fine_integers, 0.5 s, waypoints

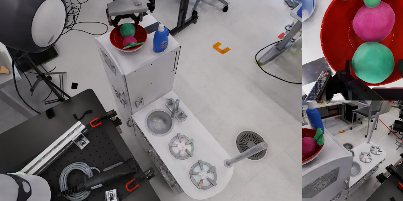R 575 427 435, 0 0 -100, -94 34 0, 75. Camera 308 -209 1034, 25 41 -88, 85 -52 0
57505,42716,43506,-18055,25683,-16,7467

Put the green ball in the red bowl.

57364,42658,45816,-17981,25748,-19,7434
